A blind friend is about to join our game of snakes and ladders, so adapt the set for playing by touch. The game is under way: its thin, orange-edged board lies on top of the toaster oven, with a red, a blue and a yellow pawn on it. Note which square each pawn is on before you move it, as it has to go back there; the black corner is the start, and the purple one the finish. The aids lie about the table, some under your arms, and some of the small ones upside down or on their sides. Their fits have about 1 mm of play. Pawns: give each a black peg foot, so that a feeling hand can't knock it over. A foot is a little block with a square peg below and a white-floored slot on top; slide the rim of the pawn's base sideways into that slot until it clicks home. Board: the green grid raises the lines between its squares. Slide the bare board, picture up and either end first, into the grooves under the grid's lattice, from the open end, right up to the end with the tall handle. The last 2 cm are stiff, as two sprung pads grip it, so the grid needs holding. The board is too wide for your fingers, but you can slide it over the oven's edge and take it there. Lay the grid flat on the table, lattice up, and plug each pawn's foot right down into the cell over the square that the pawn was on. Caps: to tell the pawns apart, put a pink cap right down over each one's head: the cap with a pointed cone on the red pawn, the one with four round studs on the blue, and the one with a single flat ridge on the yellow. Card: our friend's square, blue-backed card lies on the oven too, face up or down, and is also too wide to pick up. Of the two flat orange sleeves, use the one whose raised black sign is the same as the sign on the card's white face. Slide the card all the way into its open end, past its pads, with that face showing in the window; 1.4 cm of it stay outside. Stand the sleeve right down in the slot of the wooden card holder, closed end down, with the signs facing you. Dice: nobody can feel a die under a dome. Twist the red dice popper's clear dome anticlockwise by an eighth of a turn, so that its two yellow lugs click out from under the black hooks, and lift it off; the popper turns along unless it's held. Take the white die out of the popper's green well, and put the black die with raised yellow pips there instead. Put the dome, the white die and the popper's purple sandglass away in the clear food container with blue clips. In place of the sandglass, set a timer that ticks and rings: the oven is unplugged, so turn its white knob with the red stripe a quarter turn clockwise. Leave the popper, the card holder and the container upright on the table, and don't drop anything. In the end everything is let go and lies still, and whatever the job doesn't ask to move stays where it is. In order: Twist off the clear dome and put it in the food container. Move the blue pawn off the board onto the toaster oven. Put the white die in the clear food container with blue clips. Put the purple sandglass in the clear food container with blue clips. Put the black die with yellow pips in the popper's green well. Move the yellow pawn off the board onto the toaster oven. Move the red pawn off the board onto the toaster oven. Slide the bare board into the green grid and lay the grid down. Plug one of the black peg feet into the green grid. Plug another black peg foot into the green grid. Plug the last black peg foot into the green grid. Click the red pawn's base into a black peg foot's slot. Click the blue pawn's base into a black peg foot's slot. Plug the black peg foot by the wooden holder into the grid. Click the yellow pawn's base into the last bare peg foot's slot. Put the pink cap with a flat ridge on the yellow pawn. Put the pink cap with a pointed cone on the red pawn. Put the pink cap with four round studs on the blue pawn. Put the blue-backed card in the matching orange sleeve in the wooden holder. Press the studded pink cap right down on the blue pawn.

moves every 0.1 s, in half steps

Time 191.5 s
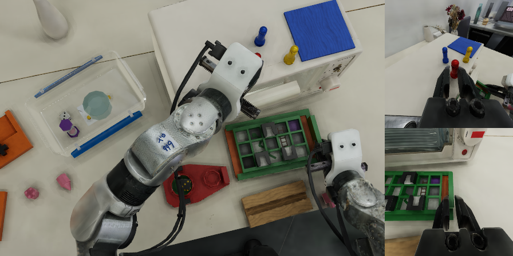C575 R561699296485564575598498521009e589658226 L526652318557537573579501439010e471648257

L517432452
L534456431497504499490
L543486422496508497490
L540506430496506497490
L535528439
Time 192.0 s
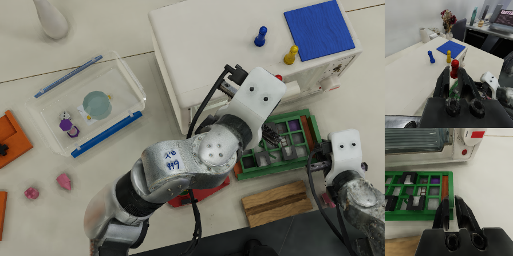C575 R561699296485564575598498521009e589658226 L533647306558537573578499438010e474650257

L534546446499504498490
L532556452
L531560459501504497490
L528566467
L528568469
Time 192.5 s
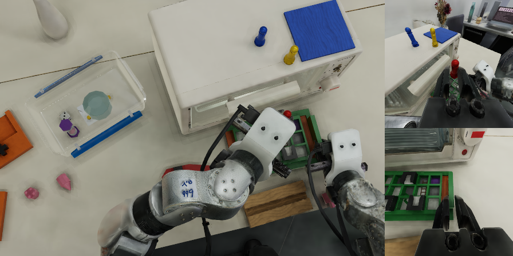C575 R561699296485564575598498521009e589658226 L538660297559537572578497438010e476662253

L526568475
L524572480
L521574483
L515576491504504503490
L511578499
